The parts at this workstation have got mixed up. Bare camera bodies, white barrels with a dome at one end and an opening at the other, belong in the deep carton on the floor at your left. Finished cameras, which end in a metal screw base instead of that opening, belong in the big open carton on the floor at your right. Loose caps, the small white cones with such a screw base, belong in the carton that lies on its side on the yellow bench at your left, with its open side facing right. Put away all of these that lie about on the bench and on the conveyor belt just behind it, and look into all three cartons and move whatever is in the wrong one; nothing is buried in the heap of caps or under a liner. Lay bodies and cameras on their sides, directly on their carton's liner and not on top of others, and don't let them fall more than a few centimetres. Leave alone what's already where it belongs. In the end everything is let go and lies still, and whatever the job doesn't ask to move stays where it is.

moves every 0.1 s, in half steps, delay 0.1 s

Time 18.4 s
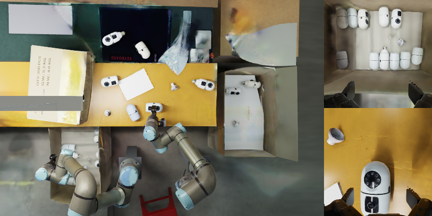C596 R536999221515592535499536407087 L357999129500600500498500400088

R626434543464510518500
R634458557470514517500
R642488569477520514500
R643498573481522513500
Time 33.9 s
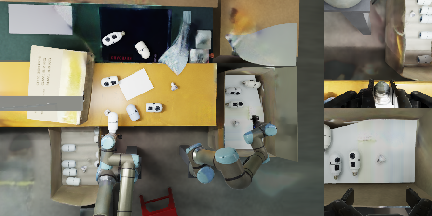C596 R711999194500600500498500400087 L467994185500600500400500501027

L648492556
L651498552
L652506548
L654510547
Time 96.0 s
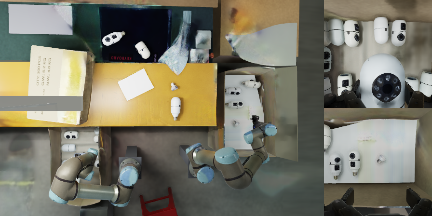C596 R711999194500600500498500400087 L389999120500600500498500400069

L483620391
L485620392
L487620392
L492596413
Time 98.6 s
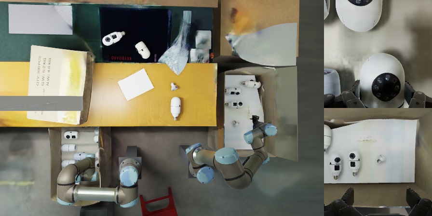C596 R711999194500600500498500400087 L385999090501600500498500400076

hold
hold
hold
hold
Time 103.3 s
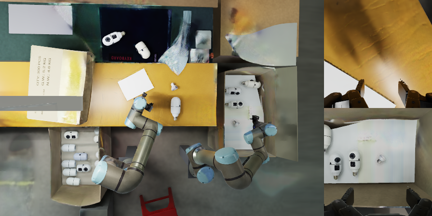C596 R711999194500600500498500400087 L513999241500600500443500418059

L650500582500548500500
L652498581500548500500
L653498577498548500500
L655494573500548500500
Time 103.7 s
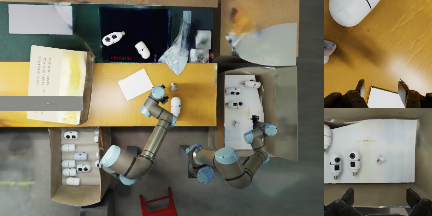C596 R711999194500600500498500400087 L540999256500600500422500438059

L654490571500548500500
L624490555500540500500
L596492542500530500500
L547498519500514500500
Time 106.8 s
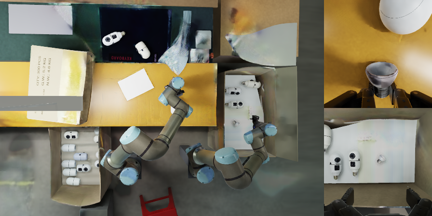C596 R711999194500600500498500400087 L568999268500600500408500461026

L460420499
L425412500
L380422498501492506490
L361436495500486512490
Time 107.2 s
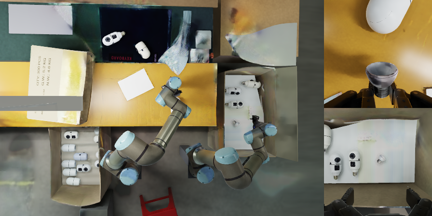C596 R711999194500600500498500400087 L559999268500600500408499461026

L343458494502478521490
L338468495502474523490
L334482494505470527490
L332484496505468529490
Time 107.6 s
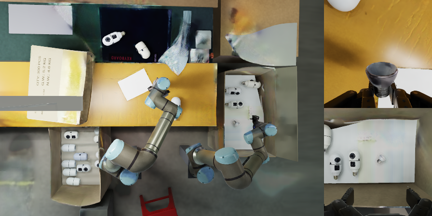C596 R711999194500600500498500400087 L532999267487599500415489449026

L332490494508468532490
L332490494509468530490
L333494492511468530490
L332494494513468531490
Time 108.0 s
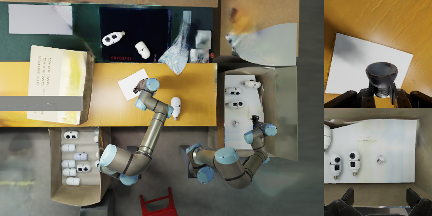C596 R711999194500600500498500400087 L502999266469595500430477432026

L334496494515468531490
L332498494515470531490
L332500494515472529490
L333502492515474527490
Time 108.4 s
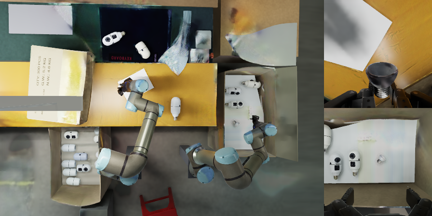C596 R711999194500600500498500400087 L472999264451587501450472418026

L335508492516476525490
L335512492514478525490
L335520492512484521490
L335526490509488516490
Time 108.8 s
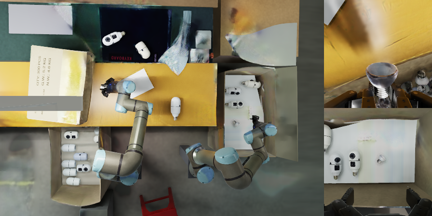C596 R711999194500600500498500400087 L442999263438578501466474409026

L339536489506492511490
L341544491502494509490
L363554491
L385562495
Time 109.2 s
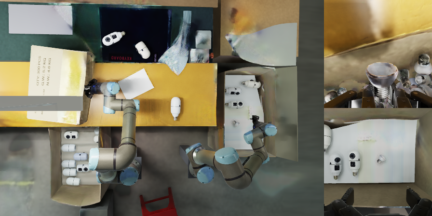C596 R711999194500600500498500400087 L413999262432574501473476407026

L431550500
L457538500
L484518499
L490510500
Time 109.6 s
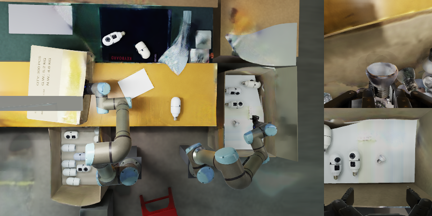C596 R711999194500600500498500400087 L401999261432573501473476407026

L496502499502500500514
L498502500502500500512
L498504498500500500512
L498502500498498500507
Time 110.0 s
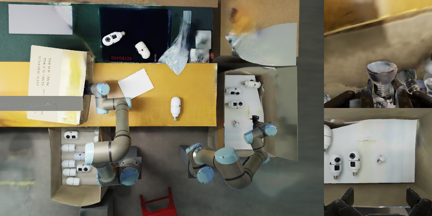C596 R711999194500600500498500400087 L400999261432573501473477407035

hold
hold
hold
hold
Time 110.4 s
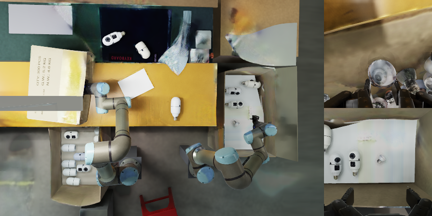C596 R711999194500600500498500400087 L400999261432573501474476407038

hold
L518482499
L537462499
L575430514505498497511
L597414526507496495510
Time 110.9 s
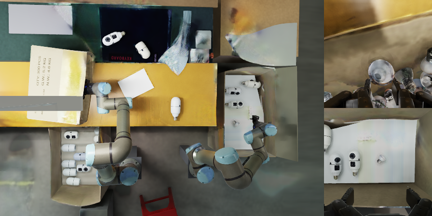C596 R711999194500600500498500400087 L404999261432573500474476407038

L614426564515488484536
L615446592522482478527
L608474619528472467536
L603490625529468463523
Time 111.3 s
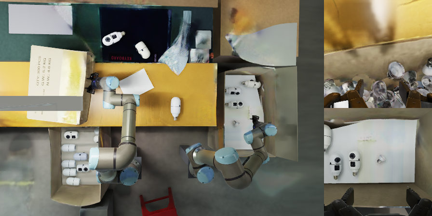C596 R711999194500600500498500400087 L424999273440580502480488403068

L594502633530462459514
L591506635528460456505
L587510638526458456500
L583512637523456453500
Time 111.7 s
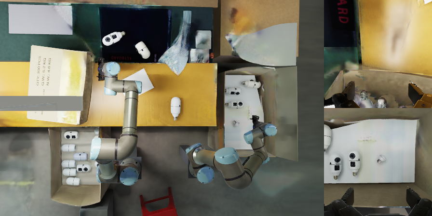C596 R711999194500600500498500400087 L441999296462592506503508400088

L576514642520458457500
L571512643515460460500
L561512645510468467500
L555510646507474473500
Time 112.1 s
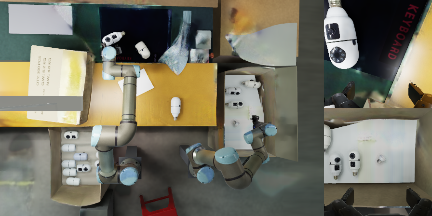C596 R711999194500600500498500400087 L455999322485598511532515406088

L535508620505486485500
L522506591503492492500
L508502544
L505500519
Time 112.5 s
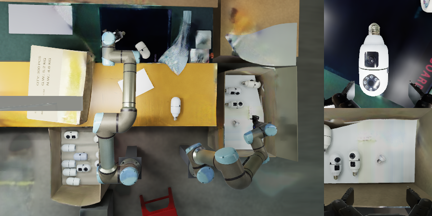C596 R711999194500600500498500400087 L461999342494599512542514410088

hold
hold
L502494502
L502494502
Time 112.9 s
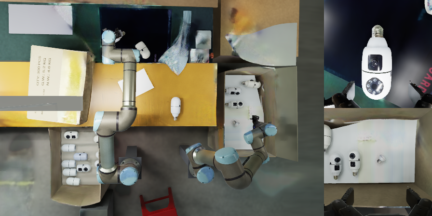C596 R711999194500600500498500400087 L461999343494599512542514410088

L502494502
hold
hold
L510522512
L516544523500502500500
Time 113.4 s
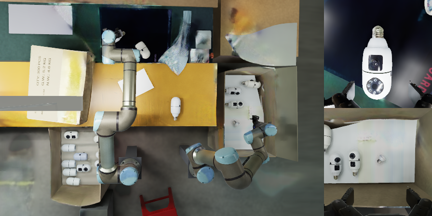C596 R711999194500600500498500400087 L461999344494599513542514410088

L513576527
L504592521
L498578512
L497556508
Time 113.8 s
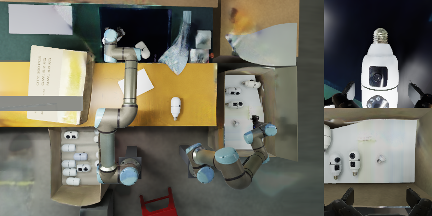C596 R711999194500600500498500400087 L463999348494599513541514410088

L497528504
L498520502
L498508500
L496504499
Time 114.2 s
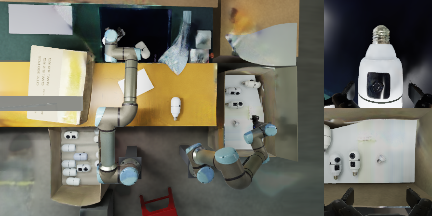C596 R711999194500600500498500400087 L463999349494599513541514410088

L496504497498500500460
L496502497498500500460
L498504500500500500460
L498504500500500500460
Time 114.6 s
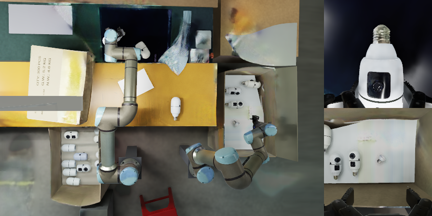C596 R711999194500600500498500400087 L463999348494599512541514410070

L498504500500500500460
L498504498498500500460
L498504498500500500460
hold
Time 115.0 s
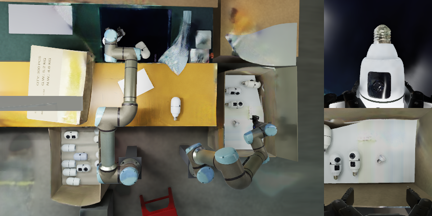C596 R711999194500600500498500400087 L463999349494599512541514410069

hold
hold
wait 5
L501476496
L501450494
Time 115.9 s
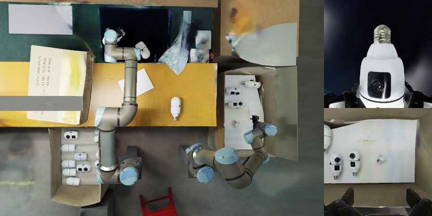C596 R711999194500600500498500400087 L463999348494599513541514410068

L521416465
L539392442
L562400404500506500490
L569414391500514500490
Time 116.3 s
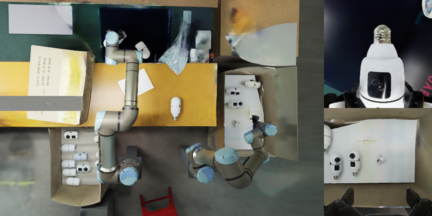C596 R711999194500600500498500400087 L467999341494599512541513410068

L576440372500526500490
L579452366500532500490
L582470363500538500490
L582476363500540500490
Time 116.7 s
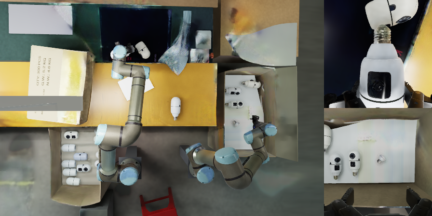C596 R711999194500600500498500400087 L480999318496599512526512404068

L582482361502542500490
L582484361500544500490
L583488359500544500490
L582490361500544500490
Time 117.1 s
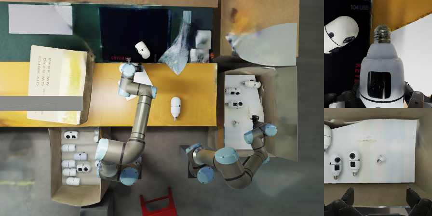C596 R711999194500600500498500400087 L495999292499599512500512401068

L583494359502544498490
L582496361502544498490
L583502359502542498490
L582506361502540500490
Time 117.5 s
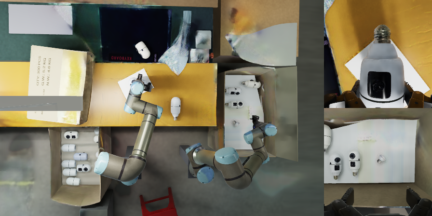C596 R711999194500600500498500400087 L509999266503599512473512404068

L580518360504536501490
L580528364504534501490
L572554375502524500490
L565572388500514500490
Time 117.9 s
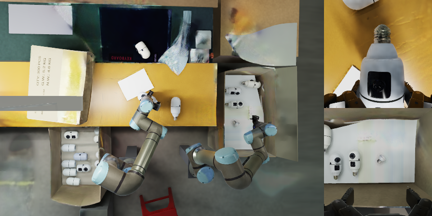C596 R711999194500600500498500400087 L523999241505599512453513413068

L542586424
L526586456
L508568487
L503548492
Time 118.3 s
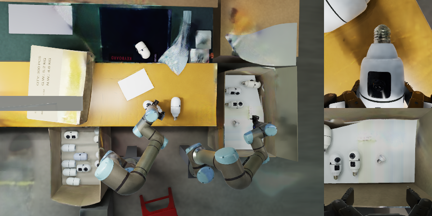C596 R711999194500600500498500400087 L531999228505599512449513415068

L500520500
L500510500
L500502500502502498520
L502500500502502498520
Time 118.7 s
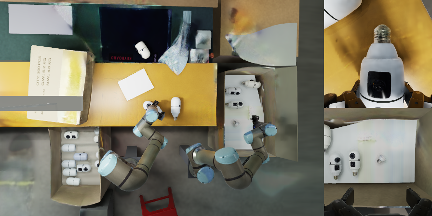C596 R711999194500600500498500400087 L531999228505599512449513415068

L500498500500500500520
L502498500500500500515
L502498502
hold
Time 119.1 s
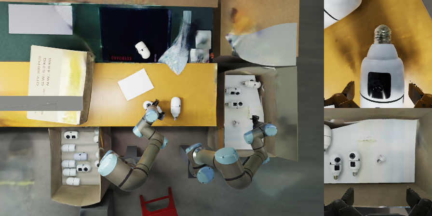C596 R711999194500600500498500400087 L531999228506599512449513415088

hold
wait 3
L499474496
L497450493
L495418503
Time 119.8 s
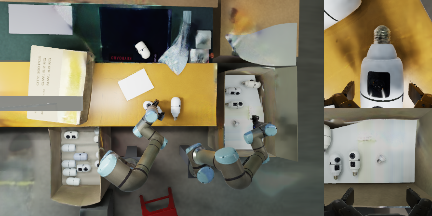C596 R711999194500600500498500400087 L531999228506599512449514415088

L493408515
L486404556500502500500
L480412588498504502500
L475438628495516503500
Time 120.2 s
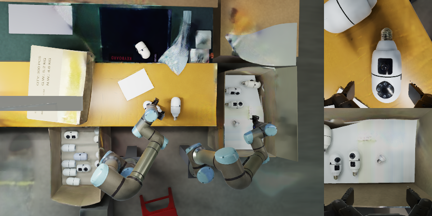C596 R711999194500600500498500400087 L529999233506599512448514416088

L475462638493526507500
L475488650492536509500
L475498648490538508500
L475510650491534506500
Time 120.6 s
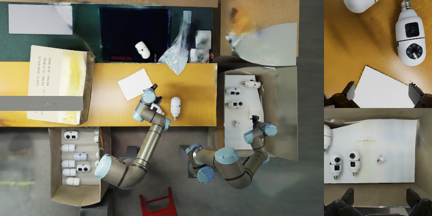C596 R711999194500600500498500400087 L525998258503600508434508425088

L475512650491530504500
L479518651493524505500
L479522649493522503500
L479526649495516503500
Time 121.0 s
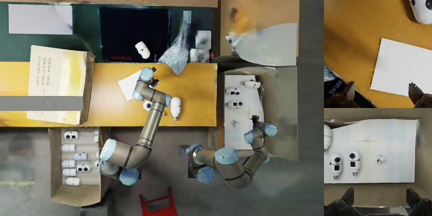C596 R711999194500600500498500400087 L520999286501600502421502438088

L477528648496512501500
L479530647498506502500
L480532645498504502500
L485526615
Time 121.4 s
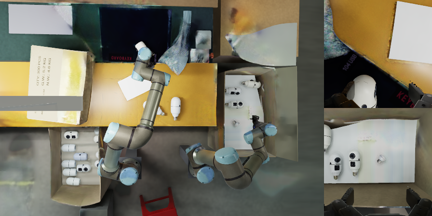C596 R711999194500600500498500400087 L517999312500600500417500444088

L488522587
L493514539
L495508517
L498504498
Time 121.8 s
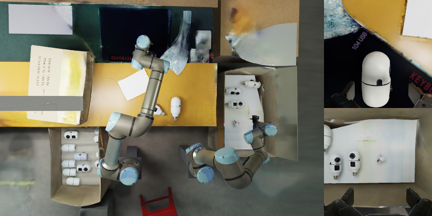C596 R711999194500600500498500400087 L515999327500600500417500445088

hold
hold
L505526505
L510552510
L511584508
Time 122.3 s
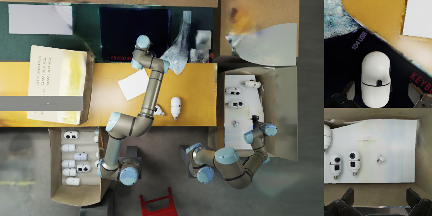C596 R711999194500600500498500400087 L515999327500600500417500444088

L508598503
L502582498
L502558498
L500530498
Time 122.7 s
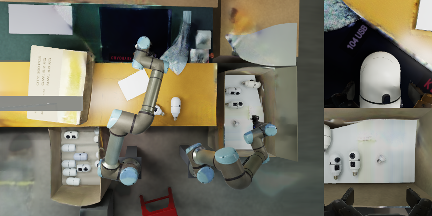C596 R711999194500600500498500400087 L516999328500600500417500444088

L500520498
L500510498
L500506498
L500504500500502500460
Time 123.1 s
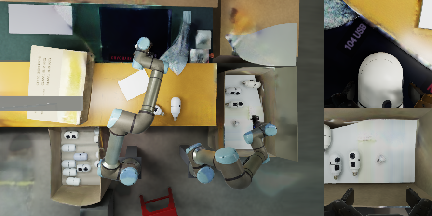C596 R711999194500600500498500400087 L516999328500600500417500444088

L500502500500502500460
L500502500500502500460
L500502498500500500460
L500502498500500500460
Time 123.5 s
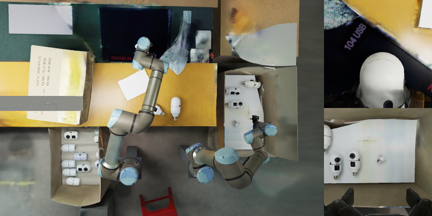C596 R711999194500600500498500400087 L516999328500600500416500445069

L500502498500500500460
L500502498498500500460
hold
L500474498
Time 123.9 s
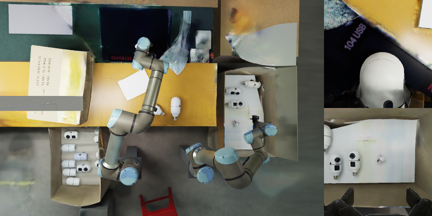C596 R711999194500600500498500400087 L516999328500600500416500445069

L498448498
L481412470501510494490
L466392443502518488490
L443408402501526486490
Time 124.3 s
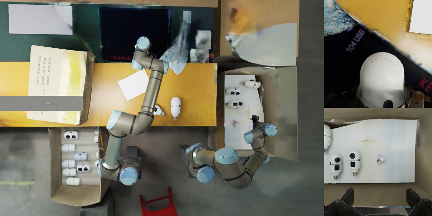C596 R711999194500600500498500400087 L515999325502600499415501448069

L433430386501524486490
L423460368501518492490
L421472366503508494490
L420486361
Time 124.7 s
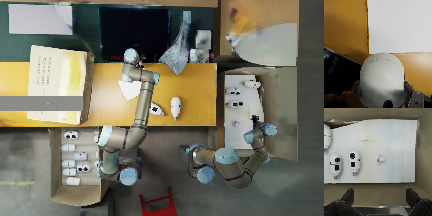C596 R711999194500600500498500400087 L502999303509600499409507460069

L417488363
L417492363
L417494363500498502490
L418496361500496502490
